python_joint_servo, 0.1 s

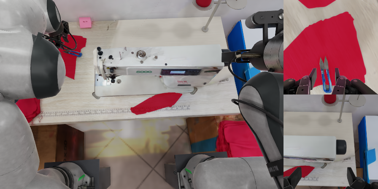R joints -1 -65 -9 -164 -7 127 -6, 344 -332 376, 46 0 -89, 1 -100 1, 89. L joints -21 33 25 -111 -20 139 -47, 614 316 60, -1 1 -100, 89 -46 -1, 41. Camera 65 -8 908, 31 -4 -95, -6 -100 2
right.servo_j([-0.020, -1.131, -0.163, -2.865, -0.119, 2.215, -0.097])
right.gripper.move(0.089)
left.servo_j([-0.371, 0.574, 0.438, -1.941, -0.350, 2.427, -0.819])
left.gripper.move(0.041)

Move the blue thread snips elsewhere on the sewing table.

left.servo_j([-0.405, 0.546, 0.446, -1.992, -0.368, 2.456, -0.900])
